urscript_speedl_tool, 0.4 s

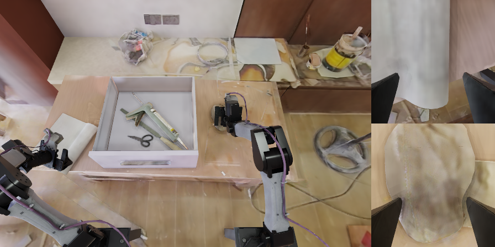R 225 933 499, 2 71 71, 100 -1 -1, 87. L -581 915 270, 26 82 51, 92 -4 -39, 86. Camera 977, 1 89 45, 100 -1 0

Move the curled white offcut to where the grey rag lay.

speedl(in_tool([-0.011, -0.004, 0.037, 0.01, 0.04, 0.00]), a=5) # right
rq_move(0) # right
speedl(in_tool([-0.011, -0.015, 0.039, 0.04, 0.01, 0.02]), a=5) # left
rq_move(1) # left
